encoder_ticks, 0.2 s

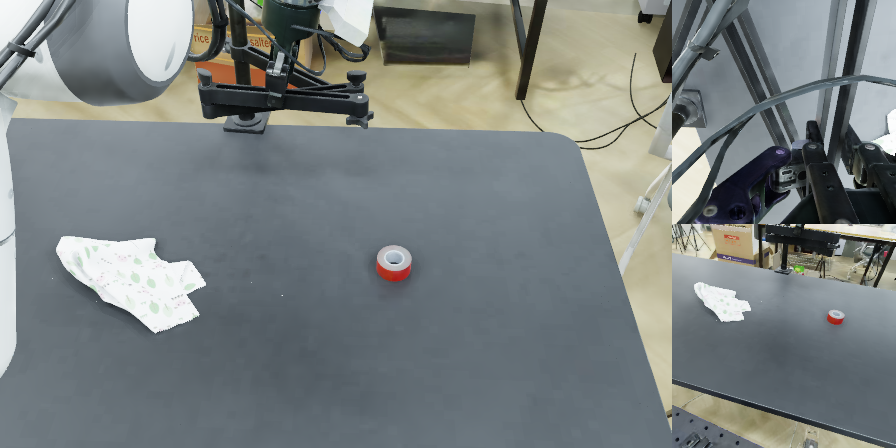R joints -5 31 -6 -88 17 117 -109, 692 -70 220, 2 20 -98, -100 0 -2, 19. Camera -120 -271 794, 70 10 -71, 14 -99 0
1995,2404,1981,1051,2243,3374,804,19

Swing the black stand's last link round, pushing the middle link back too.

1989,2407,1986,1056,2218,3363,805,0
